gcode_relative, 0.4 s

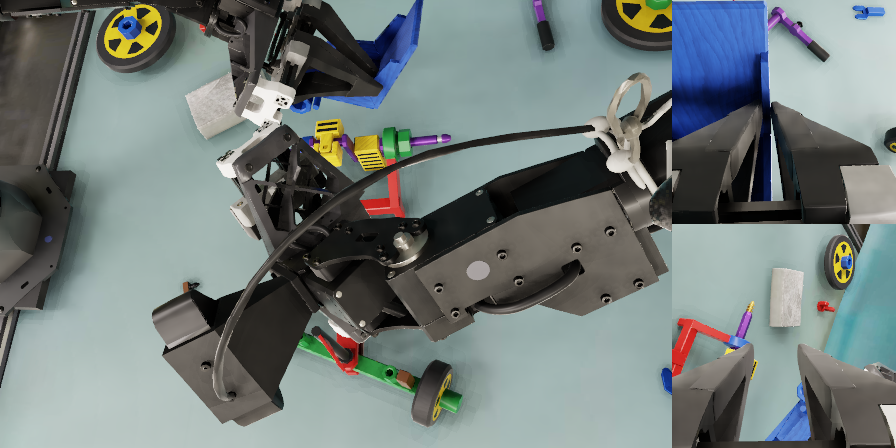R -70 -11 268, 40 69 -60, 53 36 77, 23. L 74 -59 219, -13 -78 -61, -97 -3 24, 4. Camera -244 -205 707, 34 29 -89, 10 -96 -27

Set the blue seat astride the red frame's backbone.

T1 G91 G1 X0.2 Y-0.7 Z-0.3 A-0.2 B0.0 C-0.1 S21.8
T2 G91 G1 X-28.6 Y27.4 Z1.4 A3.1 B-7.1 C-15.2 S0.0
